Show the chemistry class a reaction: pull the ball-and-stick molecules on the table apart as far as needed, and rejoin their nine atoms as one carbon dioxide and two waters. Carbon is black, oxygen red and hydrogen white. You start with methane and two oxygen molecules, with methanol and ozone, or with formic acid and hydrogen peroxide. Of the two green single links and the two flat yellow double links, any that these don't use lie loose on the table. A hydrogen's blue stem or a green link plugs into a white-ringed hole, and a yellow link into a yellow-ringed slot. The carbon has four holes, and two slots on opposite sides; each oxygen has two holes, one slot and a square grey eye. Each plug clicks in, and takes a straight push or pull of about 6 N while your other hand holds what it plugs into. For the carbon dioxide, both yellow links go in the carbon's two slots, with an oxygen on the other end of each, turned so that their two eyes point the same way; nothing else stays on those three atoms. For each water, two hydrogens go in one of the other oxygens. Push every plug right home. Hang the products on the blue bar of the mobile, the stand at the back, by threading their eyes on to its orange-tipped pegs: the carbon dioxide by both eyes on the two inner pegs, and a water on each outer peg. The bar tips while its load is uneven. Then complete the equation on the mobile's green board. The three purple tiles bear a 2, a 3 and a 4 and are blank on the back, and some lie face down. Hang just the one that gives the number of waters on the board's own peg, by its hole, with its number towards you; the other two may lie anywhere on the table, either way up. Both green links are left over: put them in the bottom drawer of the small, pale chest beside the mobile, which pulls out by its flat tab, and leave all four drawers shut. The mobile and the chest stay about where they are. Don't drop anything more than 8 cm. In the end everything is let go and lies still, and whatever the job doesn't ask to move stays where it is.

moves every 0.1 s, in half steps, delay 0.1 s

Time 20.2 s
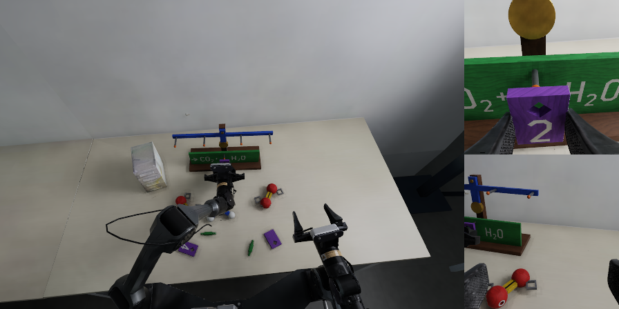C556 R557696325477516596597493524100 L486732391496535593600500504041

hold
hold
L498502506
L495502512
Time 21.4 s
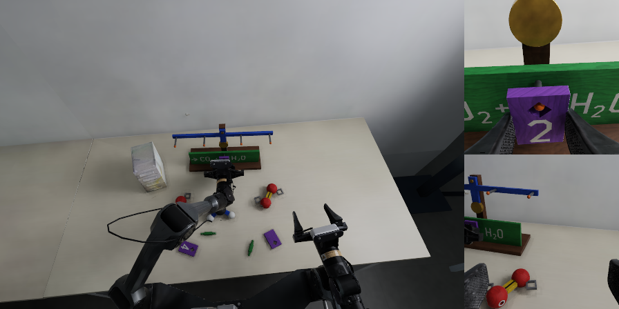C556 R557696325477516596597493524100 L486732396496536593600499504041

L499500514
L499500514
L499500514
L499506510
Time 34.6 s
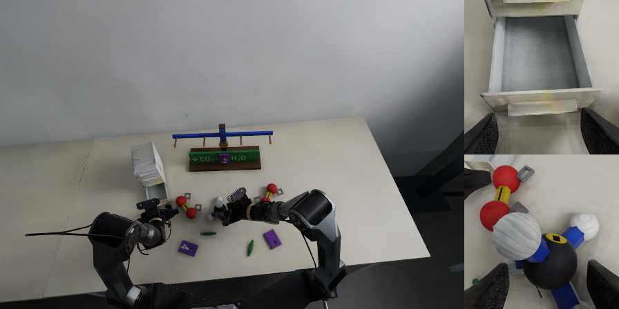C556 R483739341424560525556542571065 L418745347475566571594500533068

R489506509
R489506509
R489508509
R491506507
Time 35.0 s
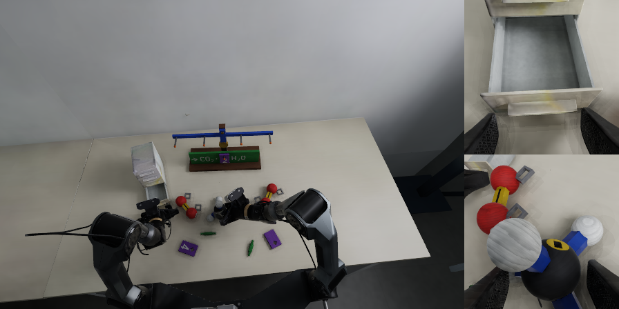C556 R481740342423559525556542572065 L418745347475566571594500533068

R496502506
R500500504
R500500504
R500500504
R500500504
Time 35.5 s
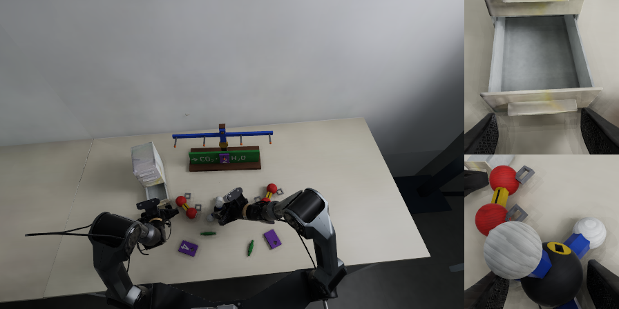C556 R480741342423559525556542571065 L418745347475566571594500533068

R502500504
hold
R502500502500502500460
R502502502500502500460
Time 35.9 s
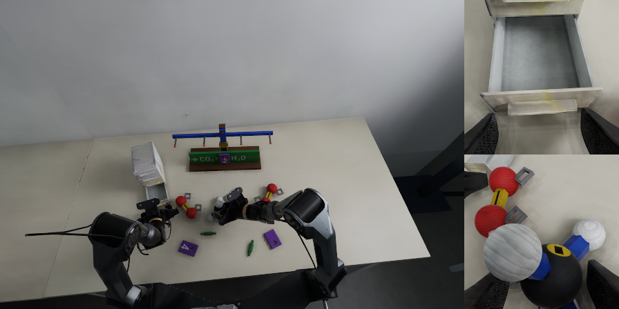C556 R480741343424559525556542572058 L418745347475566571594500533068

R502500500500502500460
R500500500500500500460
R500502500500500500460
R500500498500500500460
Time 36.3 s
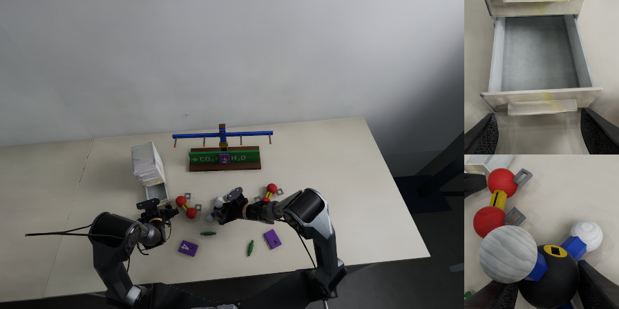C556 R480741343424559526557542571049 L418745347475566571594500533068

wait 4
R500486500 L502488494
R500470500 L503476486
R502456500508496499490 L519464481501502492500
R502442500516490497490 L532460478501502486500
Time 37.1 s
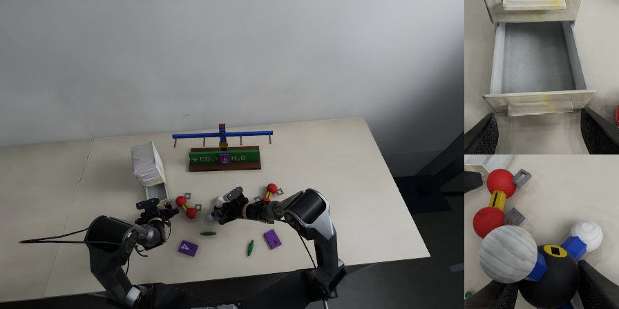C556 R480739343424560527557541571049 L418742347475565572594499533068

R502452500529482494490 L553464488506504474500
R506466500535478491490 L566472499509502467500
R506478500541474489490 L576476502509502459500
R510480501543474487490 L582476504509504457500
